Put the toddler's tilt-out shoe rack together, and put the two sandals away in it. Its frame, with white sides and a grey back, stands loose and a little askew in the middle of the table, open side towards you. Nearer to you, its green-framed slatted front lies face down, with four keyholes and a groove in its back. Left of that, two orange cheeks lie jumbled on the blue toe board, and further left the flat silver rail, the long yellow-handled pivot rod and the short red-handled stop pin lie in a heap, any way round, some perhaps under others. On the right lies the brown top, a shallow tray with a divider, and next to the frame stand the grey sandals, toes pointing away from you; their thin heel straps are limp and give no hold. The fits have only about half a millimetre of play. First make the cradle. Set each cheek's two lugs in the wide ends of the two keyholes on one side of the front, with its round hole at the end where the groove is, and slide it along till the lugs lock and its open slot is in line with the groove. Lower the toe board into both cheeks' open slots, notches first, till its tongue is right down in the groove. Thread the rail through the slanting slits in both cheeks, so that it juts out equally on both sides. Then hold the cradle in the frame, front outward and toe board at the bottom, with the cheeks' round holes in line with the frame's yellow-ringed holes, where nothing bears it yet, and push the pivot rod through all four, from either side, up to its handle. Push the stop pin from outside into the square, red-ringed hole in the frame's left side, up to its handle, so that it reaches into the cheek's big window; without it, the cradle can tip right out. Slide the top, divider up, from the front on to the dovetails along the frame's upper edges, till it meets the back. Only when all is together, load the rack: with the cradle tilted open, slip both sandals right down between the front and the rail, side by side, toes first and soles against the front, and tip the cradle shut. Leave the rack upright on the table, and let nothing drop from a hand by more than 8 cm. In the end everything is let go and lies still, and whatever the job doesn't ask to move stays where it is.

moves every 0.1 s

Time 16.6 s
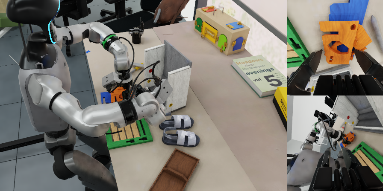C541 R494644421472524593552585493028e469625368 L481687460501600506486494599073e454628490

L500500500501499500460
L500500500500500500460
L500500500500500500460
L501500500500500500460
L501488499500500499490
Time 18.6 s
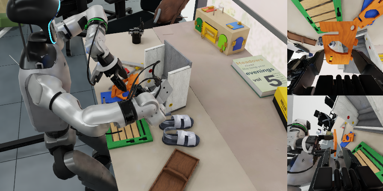C541 R494644421472524593552585493028e469625368 L485651434552585495500506600066e457608482

hold
R496503511
R493505519
R490505524
R493502517
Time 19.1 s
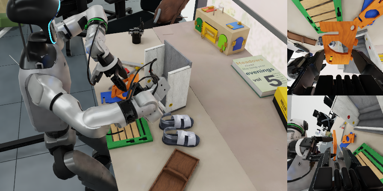C541 R493645426473526593553585492028e469627369 L485651434552585495500506600066e457608482

R494501514
R495502513
R494503513502499500500
R495503511
R495502510
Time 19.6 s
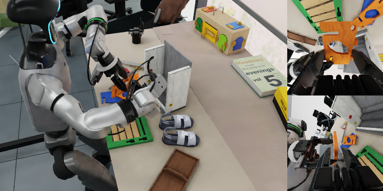C541 R491647431473525593553584493028e470629370 L485651434552585495500506600066e457608482

R496501510
R496501509
R496501509
R496501507
R497500504
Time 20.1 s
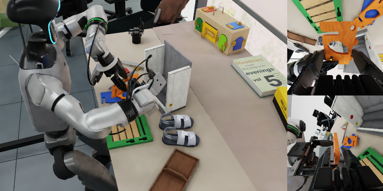C541 R491647434473525593554584493028e470631370 L485651434552585495500506600066e457608482

R497500502
R498500502
R498500502
R498500501
hold
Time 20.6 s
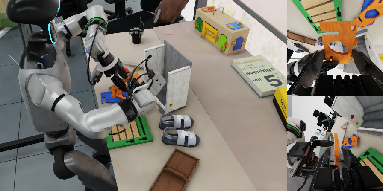C541 R490647435473525593553584493028e470631370 L485651434552585495500506600066e457608482

hold
hold
hold
hold
R500500500500500500472
R500500500500500500472
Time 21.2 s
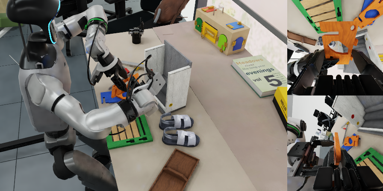C541 R490647435472524593553584494013e470631370 L485651434552585495500506600066e457608482

R500500500500500500487
R500500500500500500493
R500500500500500500493
R500500500500500500493
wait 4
L500500500500500500515
L500500500500500500515
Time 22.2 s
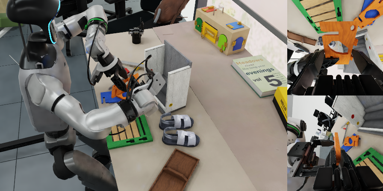C541 R490647435472524593553585494008e470631370 L485651434552585495500506600067e457608482

L500500500500500500512
hold
hold
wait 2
L493488500
L485476501
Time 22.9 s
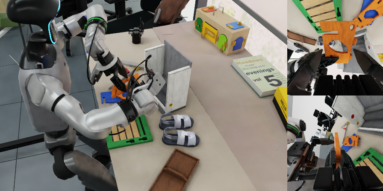C541 R490647435473524593553584494008e470631370 L485649435552585495499506600079e456607482

R501502495499497492493 L485477500
R503503490498495484493 L490487499e490481501
R505508485495494478493 L495495499e491482500
R505507485495493476493 L497499501
R505507485495493476493 L497503501
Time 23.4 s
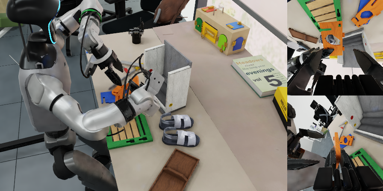C541 R491648430472532590572570497008e468629368 L481644435552585495500506600079e453600482

R505507485495493476493 L498501501
R506506485495493476493 Le494490499
R505507485495493476493 Le493488499
R505508484495493477493
R505507483495492477493 L499503501
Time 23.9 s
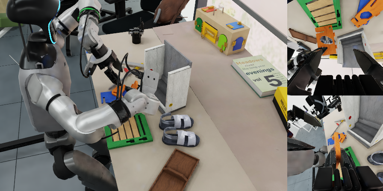C541 R492650424475546585591542504008e465627364 L481644435552585495500506600079e451598482

R505506483494491477493
R504507483494491478493
R503507483493490479493 L501503497494496504500
R503506482493490479493 L502506495488491508500e499501502
R503506482492489479493 L503508495485487511500e501504503
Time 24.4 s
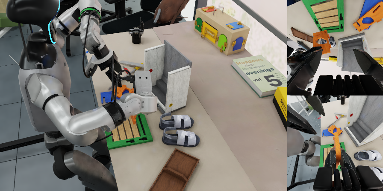C541 R492652418479559578598513517008e462625361 L481646434546588490493515599079e452599482

R503506482491489480493 L503508495484486511500
R502505482491488480493 L503508494484486511500
R502505481491488480493 L503507493484486511500
R502505481491488480493 L503506492484487510500
R502504481491488480493 L503506492484487510500
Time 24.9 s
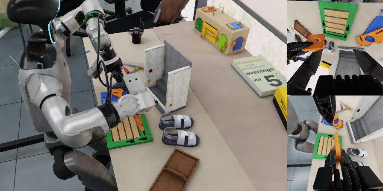C541 R492653410484572567593488535008e459623358 L482651431533592478468533589079e453603484

R502504481491487481493 L503506492483487510500
R502504481491487481493 L503507493483486510500
R502504482491487481493 L503507492484487510500
R502505483490487481493 L503507492484487510500
R502507486490487482493 L504508491484487510500
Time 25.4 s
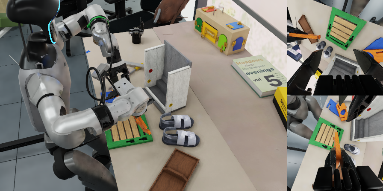C541 R491655404492583555577471556008e455621356 L482656429523589462444544570079e454611487

R502508487490486483493 L503508491484487510500
R502510488490486483493 L503508491484487509500
R502511490490485484493 L502509491483488509500
R501513492489485485493 L503509491483488509500
R501514494489485485493 L503508491484488509500
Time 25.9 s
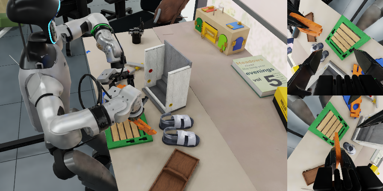C541 R491658401499590544556464575008e454620355 L483662426518583447426547548079e454619490

R501516496489484486493 L504507491484488509500
R501517496488484487493 L503507490484488510500e497526504
R501518497488484487493 L503508489483488510500e496527503
R500519498487484488493 L504507489483488509500
R500519498487484488493 L504507491484488508500
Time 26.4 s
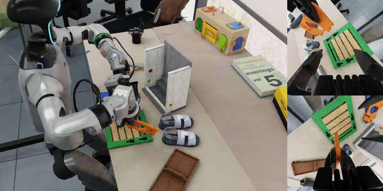C541 R490666401509595529525470592008e455622355 L484670424517571431409538517079e452632491

R501519498488483488493 L503508489483488508500
R501519498488483487493 L503508489483488509500
R500519498487483487493 L503509489483488509500
R500518499487484487493 L504509490483488509500
R501518499488484487493 L504509490482488509500
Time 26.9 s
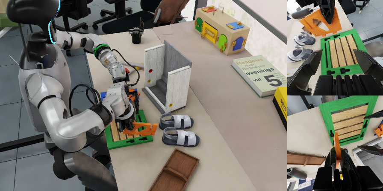C541 R489673401520597516495485599008e457625356 L484678421522557421403523489079e448643491

R501517498489485488493 L504508490483489508500
R501514498490486490493 L504505491485491506500
R501512498491489491493 L504503492488493504500
R501508498494493495493 L503498494492496502500
R501505497497497497493 L502497494493497501500
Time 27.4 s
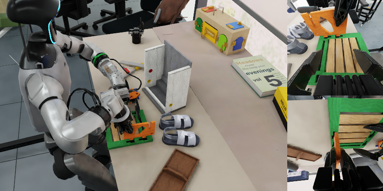C541 R489677402529595510477496597008e458627357 L485683419528547416404510474079e444650490

R502503497 L501498493492497502500
R502502498 L501500493492496503500
R502502497 L501499493492495503500
R502502497 L501499493492495503500
R501502497 L501497494493498501500
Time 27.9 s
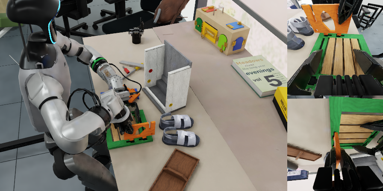C541 R489678402530595510476498597008e458628357 L486686418531542415406502466079e442654488

R501502498 L501494495495500499500
L500493495497501499500
L498493495497501499500
L498493495
L499493495
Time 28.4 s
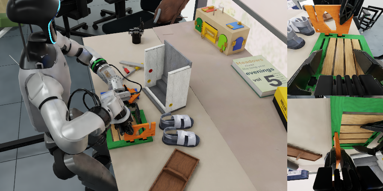C541 R489678401530595509476498597008e457628357 L486686418533539414406500465079e441654488

L499493495
L499495497
L500497498
hold
hold
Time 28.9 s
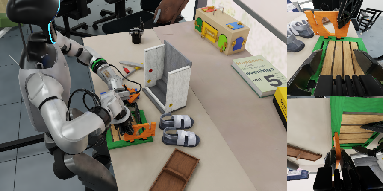C541 R489678401530595509476498597008e457628357 L486685417532538413406500466079e442654488

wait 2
R500502501499500499493
R501504501499499498493
R501505502
R500504501
R499503501
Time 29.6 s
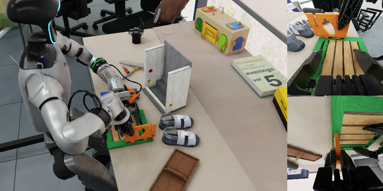C541 R490680401532594509476499597008e458629357 L486685417532538413406500465079e442654488

R498503500
R498503500500499501493
R497504500
R498503500
R498501500
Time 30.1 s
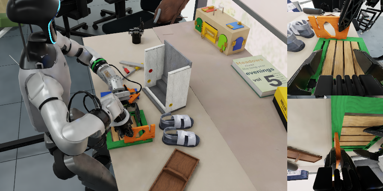C541 R489681401531595509476499597008e457629357 L486685417532538413406500465079e442654488

R499500501
hold
R500500500500500500521
R500500500500500500521
R500500500500500500515
hold
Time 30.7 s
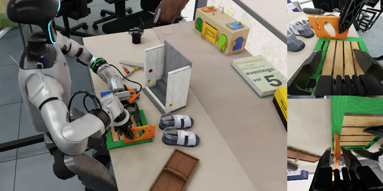C541 R489681401531595509476499597027e457628357 L486685417532538413406500465079e442654488

R499485499
R498470498
R496459499
R495473500
R499486489 L497499486499503500500
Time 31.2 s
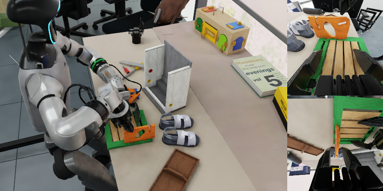C541 R489670399532594508475500597027e455622356 L486685416532537413406500466079e442655487

R503493477 L495499472498507500500
R507493467 L494501465499508500500
R509494469 L495505470500507500500
R508496477 L496505479500505500500
R504498489 L499505483
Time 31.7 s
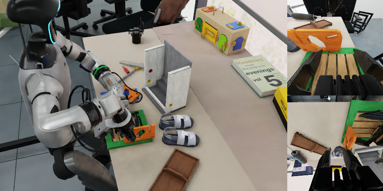C541 R491668388531595509475499597027e449617353 L484684403523534409403499475079e446656479

R502499496 L501503484
R502499498 L501502488
R502499498 L497503495
R502498498 L493504497
R501498499 L489502496
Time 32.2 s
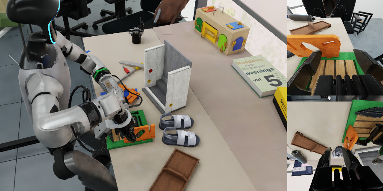C541 R492668387531595509475499597027e449616353 L484684399523533409403500475079e448657475

L489503498
L489502498
L490503498
L490503499
L490503499
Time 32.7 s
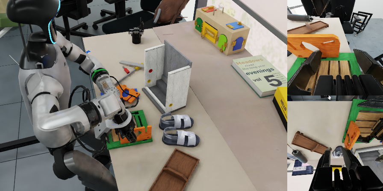C541 R492668387531594509475499597027e449616353 L481684397523534409403500475079e446658476

L493502499
L495503499
L496503500
L496503500
L496503500
L496503500
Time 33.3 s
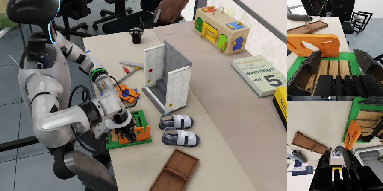C541 R492668387531595509475499597027e449616353 L480684397523534409403500475079e446658476

L497502500
L498501500
hold
hold
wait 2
R497496512508502502500 L503499509
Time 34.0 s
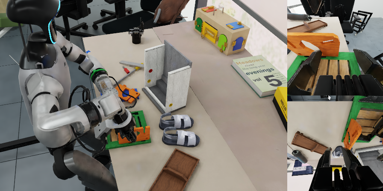C541 R492667388531594510476498597027e449616353 L479684398523535409403500476079e446658477

R493492524516503504500 L505497519
R491489533521504506500 L503487525500501499500
R490489535522503507500 L500476525
R489489536523503507500 L494476525500505494500
R489489537523503507500 L492479524502509489500
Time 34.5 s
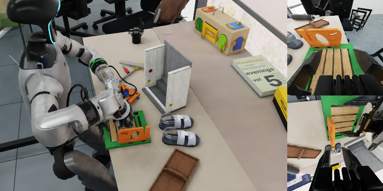C541 R488663401525590536483467593027e448615353 L479680410521537410402504479079e444653487

R489489536523503507500 L492483523504512484500
R489488536523503507500 L492485522504513481500
R488488536523503507500 L491488522504513481500
R489488536523503507500 L491489522505514481500
R489488536523503507500 L491490523505514482500
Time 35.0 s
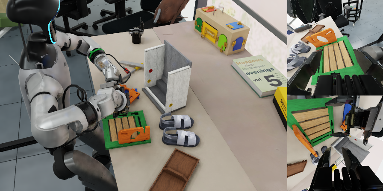C541 R484658416520575563492437577027e448616353 L474676421513540409405530499079e440646496

R489488536523503507500 L491490523505514482500
R488488536523503507500 L491490523505513481500
R488488535522503507500 L492489523505513481500
R491492523514502505500 L493489523505513481500
R495497510507501503500 L493490523505514482500e488493508
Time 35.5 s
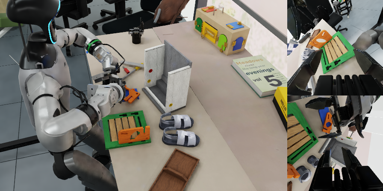C541 R481653429519555581501417556027e450620353 L470673432506546411418553521079e435640502

R497500503e500506499 L495492522505514482500e490494506
R496502502e500506499 L498493522506513482500
R497499502 L500494521507513482500
R498499502 L500495520507513482500
R498500501 L502497518507514483500
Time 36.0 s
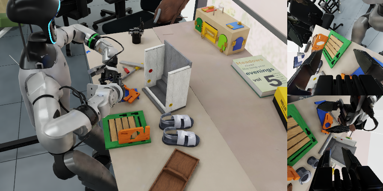C541 R481653429519554582502416555027e450621353 L467671440500554416441568543079e433638504

L503499517507514484500
L504500515507514484500
L505501513507514484500
L506501511508514484500
L507501511508514485500
